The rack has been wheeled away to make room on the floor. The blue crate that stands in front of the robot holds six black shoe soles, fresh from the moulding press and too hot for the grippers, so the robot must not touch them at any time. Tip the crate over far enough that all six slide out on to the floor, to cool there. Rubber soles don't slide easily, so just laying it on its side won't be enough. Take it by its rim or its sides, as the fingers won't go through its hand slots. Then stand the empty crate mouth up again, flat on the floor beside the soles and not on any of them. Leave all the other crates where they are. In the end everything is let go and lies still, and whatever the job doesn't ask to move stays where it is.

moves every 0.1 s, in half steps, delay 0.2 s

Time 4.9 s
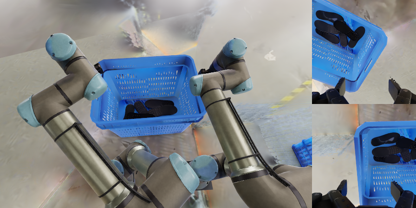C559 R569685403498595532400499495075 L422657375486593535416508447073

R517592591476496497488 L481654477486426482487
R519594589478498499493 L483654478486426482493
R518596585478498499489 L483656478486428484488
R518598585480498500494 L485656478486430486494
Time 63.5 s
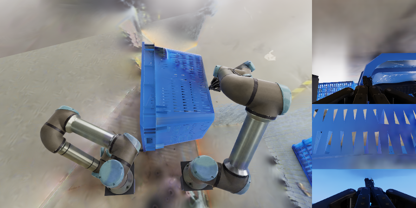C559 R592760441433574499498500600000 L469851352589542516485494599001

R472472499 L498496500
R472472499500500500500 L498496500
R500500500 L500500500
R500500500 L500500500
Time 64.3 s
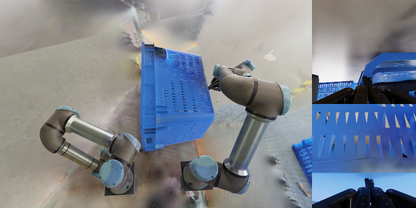C559 R593760441434575498497500600000 L469851352589542516485494599001

R502504502
R496498501
R496498501
R496498501
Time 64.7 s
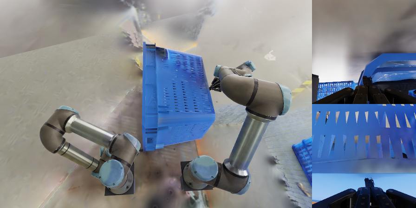C559 R594761441434575498497500600001 L469850352589542516485494599001

R496498501
R496498501
R496498501
R496498501
R494496501
R494496501
R492494501500500504500
R490492501 L498502500
R488488501499498506500
R488488501
R488488501
R486490500
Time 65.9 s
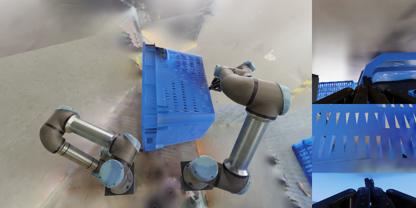C559 R593760441433574498497500600001 L468850352590541516485494599001

R486488500
R484486500 L498502500
R486488500
R486486500
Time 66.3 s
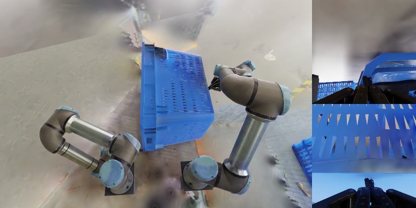C559 R592759441433574498497500600001 L468851352589542516485494599001

R488488501
R486486500
R486484500
R484484500 L498500500
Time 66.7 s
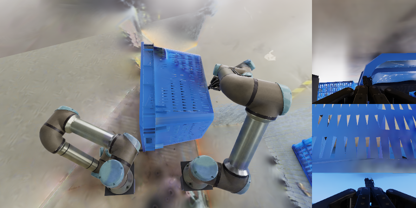C559 R591758441433574498497500600001 L468851352589542516485494599001

R484484500500500500500
R484486500
R486486500
R486488500
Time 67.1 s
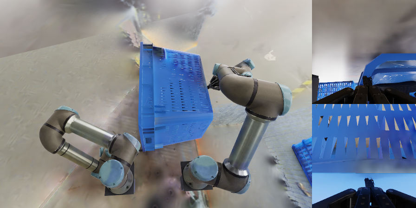C559 R589756441433574498497500600001 L468851352589542516485494599001

R486486500
R484486500500498500500 L500498500
R484484500 L498498500
R484484500
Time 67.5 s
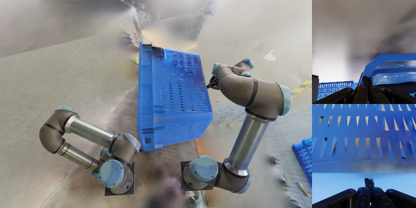C559 R588755441433574498497500600000 L468851352589542516485494599001

R484484500500500500500
R484484500
R482482500
R482482500500500498500 L498498500
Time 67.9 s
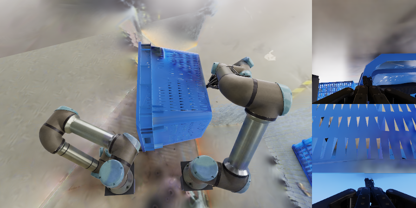C559 R587753440434575497497501600001 L467851352589542516485494599001

R480480500
R480482500
R480480500 L498498500
R480480500
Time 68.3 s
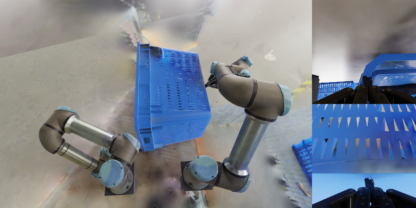C559 R584750440435576498497501600001 L467851352589542516485494599001

R476478499500498500500
R476476499 L498498500
R472474499500500498500
R474476497 L498496500
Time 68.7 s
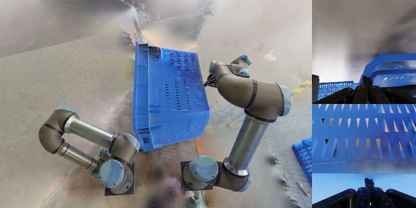C559 R582748440435576497497501600000 L467851352589542516485494599001

R470474498 L498496500
R470474498500498498500 L498496500
R466472498 L498498500
R466472498 L498498500
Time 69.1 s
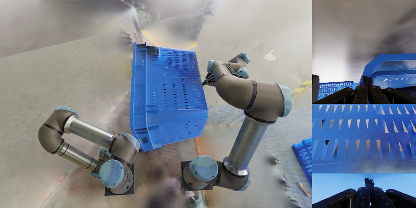C559 R578744440436577498497501600000 L466850352589542516485494599001

R464470498500500498500 L498496500
R462468499 L496496500
R458466499500500496500 L496496500
R458466499 L496498500
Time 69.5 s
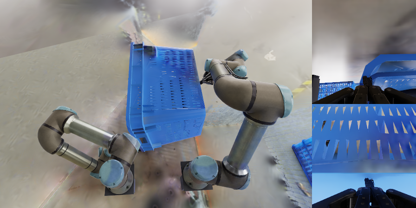C559 R572739440438578498497501600001 L465850352589542516485494599001

R454464498 L494498499
R456466499500498498500 L494498499
R454466498 L494498499
R456466499500500496500 L494498499
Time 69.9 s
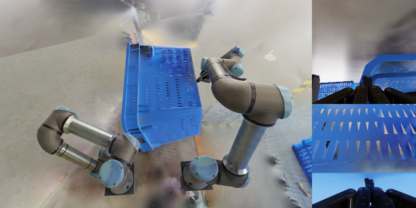C559 R567734439439579498497501600001 L465850352589542516485494599001

R460470499 L494498499
R466474498 L494498499
R480484500
R488490499
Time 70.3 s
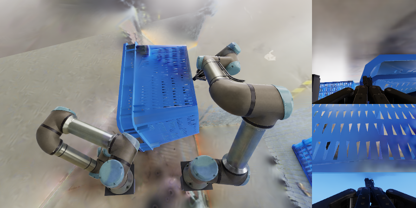C559 R560729439441581498497501600001 L464850352589542516485494599001

R494496499
R494496499
R494496499
R494496499
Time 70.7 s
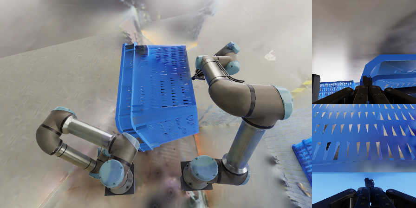C559 R559728439441581498497501600001 L463850352590541516485494599001

R494496499
R494496499
R494496499
R494496499
R494496499
R494496499
R494496499
R492494501500498500500 L494494499
R490492501 L488488497
R482488500 L483478494
R480484502502500498500 L481472492
R472480501 L477468491
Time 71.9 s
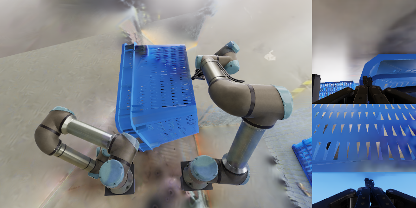C559 R558728439441581497497501600000 L461848352589542516485494599001

R470478500 L477468491
R466476500500498498500 L467458488
R464476500 L457446487
R458472499 L436422492
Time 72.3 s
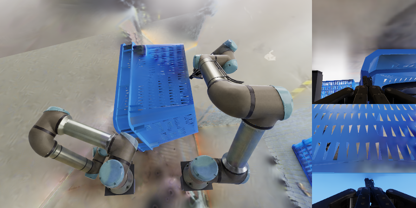C559 R553725439442582498497500600001 L456842350589542516485494599001

R450468498500500498500 L424406499
R440464499500500496500 L411390521500498500498
R436462498501500494500 L407386539502496498498
R434464498 L404384559
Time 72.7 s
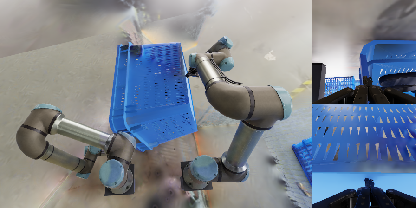C559 R545720439444583497497501600000 L443826350589542517485494599001

R434466498501498494500 L403386565502496498498
R434466498 L407386569
R432468496501498494500 L407386567500494498498
R432470496 L407384567
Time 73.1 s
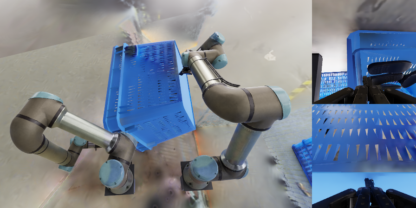C559 R535715439447585497496501600000 L427808360589541519482493598001

R432470496501500494500 L407386567502494498498
R434472498 L409388567
R434474498501500494500 L411392564502496498498
R444478497 L427408555
